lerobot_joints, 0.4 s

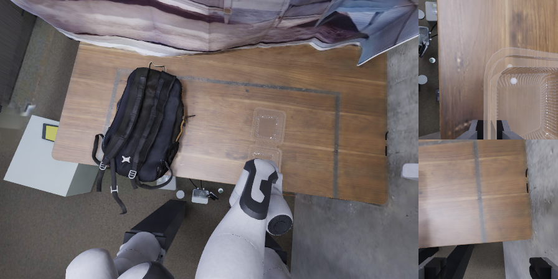R joints -13 -8 -24 -127 -4 119 16, 401 -559 339, 0 0 -100, -10 -100 0, 78. L joints -65 30 14 -127 54 166 -148, 344 -195 59, 40 -2 -92, 92 -4 40, 2. Camera 356 18 883, 15 2 -99, 12 -99 0
{"right_j1.pos": -12.6, "right_j2.pos": -7.8, "right_j3.pos": -24.3, "right_j4.pos": -126.6, "right_j5.pos": -3.7, "right_j6.pos": 119.5, "right_j7.pos": 15.9, "right_grip.pos": 100, "left_j1.pos": -65.2, "left_j2.pos": 30.5, "left_j3.pos": 14.3, "left_j4.pos": -127.3, "left_j5.pos": 53.9, "left_j6.pos": 166.3, "left_j7.pos": -148.0, "left_grip.pos": 2}

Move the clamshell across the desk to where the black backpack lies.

{"right_j1.pos": -12.6, "right_j2.pos": -7.8, "right_j3.pos": -24.3, "right_j4.pos": -126.6, "right_j5.pos": -3.7, "right_j6.pos": 119.5, "right_j7.pos": 15.9, "right_grip.pos": 100, "left_j1.pos": -63.4, "left_j2.pos": 26.2, "left_j3.pos": 11.9, "left_j4.pos": -129.2, "left_j5.pos": 51.0, "left_j6.pos": 163.6, "left_j7.pos": -144.0, "left_grip.pos": 0}
